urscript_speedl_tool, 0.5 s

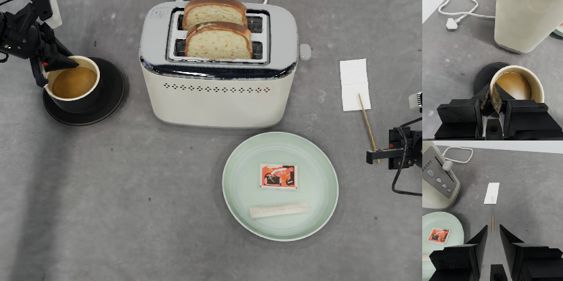R 291 597 309, -6 74 67, 99 0 10, 24. L -264 619 479, 55 81 20, 34 0 -94, 10. Camera 703, -1 89 45, 100 1 0

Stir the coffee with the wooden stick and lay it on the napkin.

speedl(in_tool([0.000, 0.000, 0.000, 0.00, 0.00, 0.00]), a=5) # right
rq_move(185) # right
speedl(in_tool([-0.008, -0.022, 0.011, 0.01, 0.00, 0.00]), a=5) # left
rq_move(255) # left
